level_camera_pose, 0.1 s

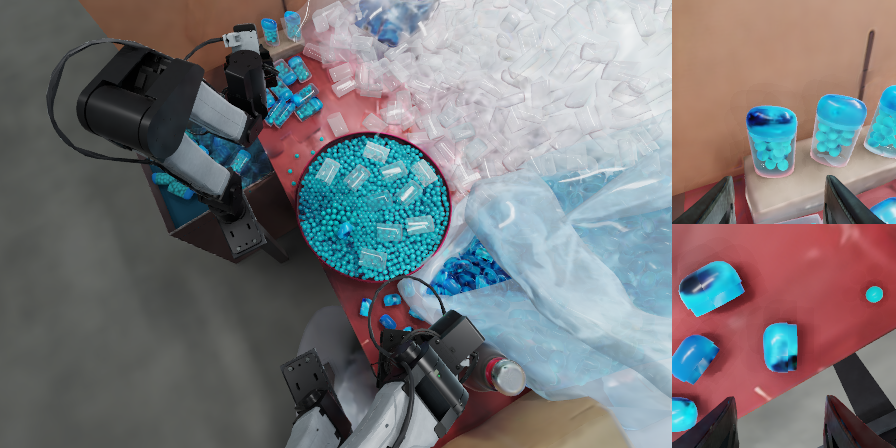R 105 648 -92, 0 100 -3, -12 -3 -99, 43. L -194 619 562, -15 23 96, 99 0 15, 45. Camera 723, 0 97 25, 100 0 0
R526662227500600497488497401043 L451655391485523596599500515045

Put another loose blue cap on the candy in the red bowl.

R527669227498600500486500401042
